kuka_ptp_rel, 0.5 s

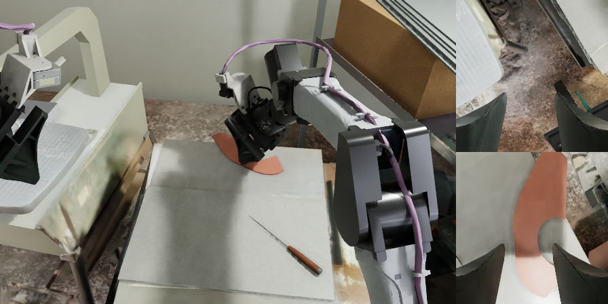R joints 20 137 121 -43 -26 -35, 510 -26 70, 29 57 -77, 88 -47 -1, 52. L joints 12 77 85 -75 23 41, 267 282 237, 43 -31 -85, -56 -83 1, 53. Camera -102 -62 666, 71 9 -70, 13 -99 0

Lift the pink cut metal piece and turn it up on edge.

R: PTP_REL {A1 -0.07, A2 -0.41, A3 -0.98, A4 0.67, A5 -0.16, A6 0.32}
R: GRIP(53.3)
L: GRIP(52.9)
